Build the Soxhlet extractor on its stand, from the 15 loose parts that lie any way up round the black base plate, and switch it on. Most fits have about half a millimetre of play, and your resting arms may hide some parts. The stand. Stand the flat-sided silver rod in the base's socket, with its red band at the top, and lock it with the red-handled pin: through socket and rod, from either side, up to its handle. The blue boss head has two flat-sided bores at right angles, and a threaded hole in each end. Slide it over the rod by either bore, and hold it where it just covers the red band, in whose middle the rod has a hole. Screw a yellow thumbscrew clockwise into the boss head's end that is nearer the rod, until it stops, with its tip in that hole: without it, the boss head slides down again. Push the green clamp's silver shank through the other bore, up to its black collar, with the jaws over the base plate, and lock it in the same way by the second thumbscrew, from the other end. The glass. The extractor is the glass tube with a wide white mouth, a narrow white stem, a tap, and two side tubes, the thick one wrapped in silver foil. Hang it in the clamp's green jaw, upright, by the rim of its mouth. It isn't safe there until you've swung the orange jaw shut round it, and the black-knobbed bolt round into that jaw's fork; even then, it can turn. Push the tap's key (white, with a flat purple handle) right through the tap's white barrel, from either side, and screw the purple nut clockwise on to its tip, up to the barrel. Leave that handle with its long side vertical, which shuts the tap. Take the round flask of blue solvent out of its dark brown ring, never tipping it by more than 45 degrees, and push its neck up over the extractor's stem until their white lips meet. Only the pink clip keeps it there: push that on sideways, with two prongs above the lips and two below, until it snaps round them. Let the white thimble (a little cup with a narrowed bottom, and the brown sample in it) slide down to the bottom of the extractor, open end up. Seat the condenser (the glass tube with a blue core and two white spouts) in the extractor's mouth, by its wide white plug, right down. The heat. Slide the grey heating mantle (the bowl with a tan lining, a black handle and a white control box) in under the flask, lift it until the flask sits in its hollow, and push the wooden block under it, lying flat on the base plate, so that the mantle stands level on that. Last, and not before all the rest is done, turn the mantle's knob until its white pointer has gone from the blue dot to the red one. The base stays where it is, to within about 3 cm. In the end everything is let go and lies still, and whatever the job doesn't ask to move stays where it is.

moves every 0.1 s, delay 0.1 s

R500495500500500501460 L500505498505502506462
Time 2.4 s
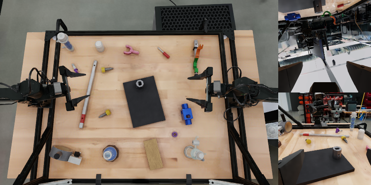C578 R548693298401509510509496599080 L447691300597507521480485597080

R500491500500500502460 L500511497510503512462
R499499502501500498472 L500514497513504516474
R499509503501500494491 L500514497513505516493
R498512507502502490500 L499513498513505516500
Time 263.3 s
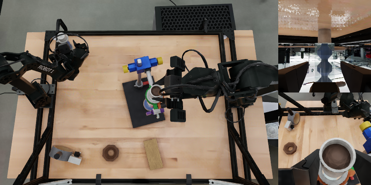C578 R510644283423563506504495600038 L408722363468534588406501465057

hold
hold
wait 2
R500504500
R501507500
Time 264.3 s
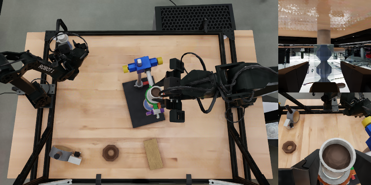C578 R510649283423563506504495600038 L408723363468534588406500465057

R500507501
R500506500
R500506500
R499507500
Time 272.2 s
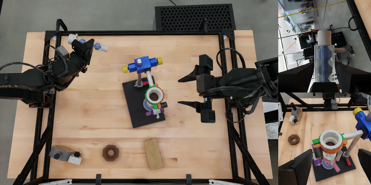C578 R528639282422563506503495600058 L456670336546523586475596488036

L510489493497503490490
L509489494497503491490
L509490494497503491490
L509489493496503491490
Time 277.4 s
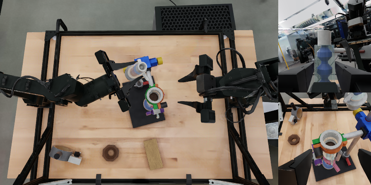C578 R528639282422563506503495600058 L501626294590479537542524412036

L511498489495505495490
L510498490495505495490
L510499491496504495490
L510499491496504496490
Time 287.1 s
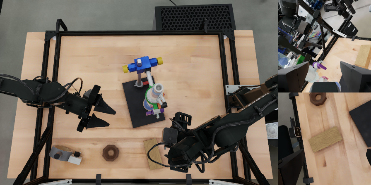C578 R524677243461591490518519597079 L476661261589527464456572446056

R497513495498504496500 L488506494506508505500
R497513495498504495500 L488505495505507505500
R497514495498503495500 L488506494505507505500
R497513495498503496500 L488506494504508505500
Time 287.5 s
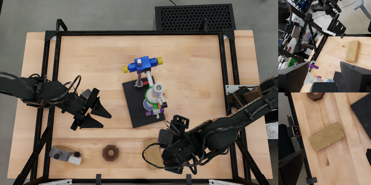C578 R523682242466593489524520595079 L471664259583537457445571456056

R497514496498504496500 L488505494504508505500
R497513497498504496500 L488505495503507505500
R497513496498504495500 L488506494503507505500
R497513496498504495500 L489506494503507505500
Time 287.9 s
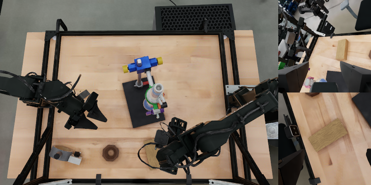C578 R522687240470595488530521593079 L466667257575545451436568465056

R497514497498505495500 L488506494502507505500
R497514498498505496500 L488506494502507505500
R497514497498504496500 L489506495502507505500
R497514497498504495500 L489505494502507504500
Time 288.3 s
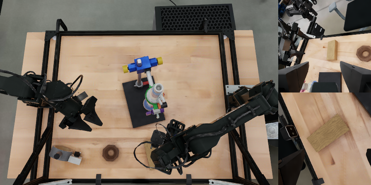C578 R521693239475596488538521590079 L461669255566552446428564473056

R497514497498505495500 L488506494501507505500
R497513498498505496500 L489507494501506505500
R498514498498505495500 L489507494501506505500
R498514498498505495500 L489507494501506505500
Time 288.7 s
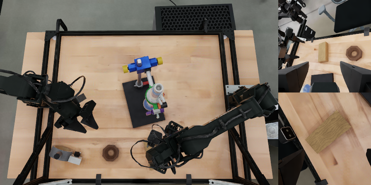C578 R520698238480597487544520587079 L457672253558557442422559480056

R497514498498505495500 L489506493501506506500
R497514499498506495500 L489506493500506506500
R497514499498506495500 L489506493500506506500
R498513499498506495500 L489507494500506505500
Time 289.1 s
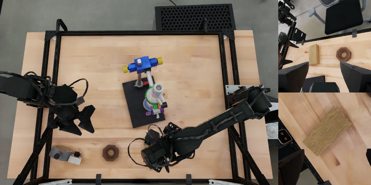C578 R519704238487598486553519582079 L452675250547562437415551488056

R498514499498506495500 L489507494500506505500
R497514499498507495500 L489507494500506506500
R497514500498507495500 L489508494501505507500
R498514500498507495500 L489507493500506506500
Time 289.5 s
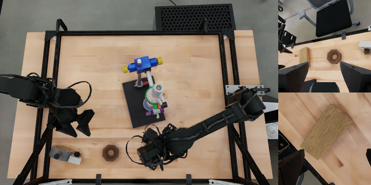C578 R519710238492599485562516577079 L447678248536566435410544495056

R498514499498508495500 L489507493500506506500
R498514499498508494500 L489507494500505506500
R497514500498509494500 L489507494500505506500
R496513501498510494500 L489507494500505507500
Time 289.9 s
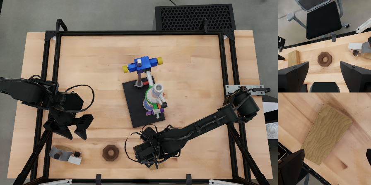C578 R518716237498599483571513569079 L442681245525569432407536501056

R497514501498510493500 L489508494500505507500
R496513502498512493500 L490507494500505506500
R496512502497514493500 L490507494500505506500
R493510504497517492500 L489507494500504507500
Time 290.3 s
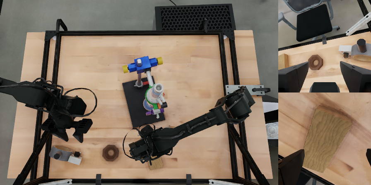C578 R517721238504598481583507555079 L438684243514571431404526508056

R493508505497518491500 L489507494500504507500
R491504507497518493500 L489508494500505507500
R489502508497517494500 L489508494500505508500
R492502506498511496500 L490508494500504508500
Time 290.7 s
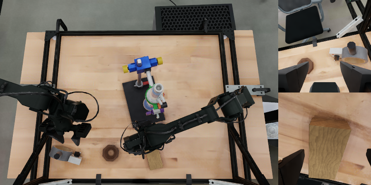C578 R514723241508597476594500533079 L433688240502572431402516514056

R496503503499506498500 L489508494500504508500
R499503501 L489508495501504507500
R499502501 L489508495501504507500
R500501500 L489509495501504508500
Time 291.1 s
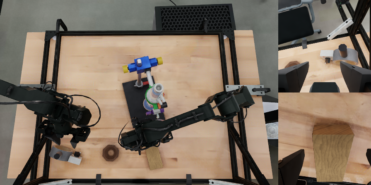C578 R513724242509596475596498528079 L429691238491573432402505519056

L489508495501504508500
L490508495501504507500
L491507495500503506500
L492507496500502505500
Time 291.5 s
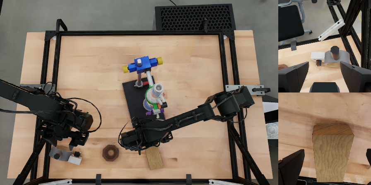C578 R513724242509596475596498528079 L425693236481572433403496523056

L493506497501502505500
L494505497501502504500
L495505497501502504500
L495505497500502504500
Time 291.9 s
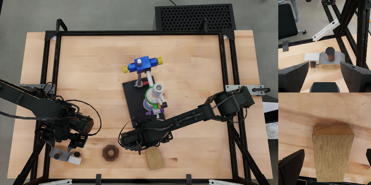C578 R513724242509596475596498528079 L422696235474571435404489526056

L495505498500501503500
L496504498501501502500
L496503498501502502500
L498502498
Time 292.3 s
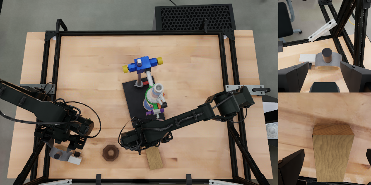C578 R513724242509596475596498528079 L420698234469571437405484528056

L498502498500501502500
L498503498
L497504498500501502500
L498504498
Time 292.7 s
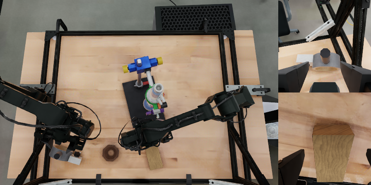C578 R513724242509596475596498528079 L419699234467570437406482529056

L497504498500501502500
L498503498
L497504499501500502500
L497504498
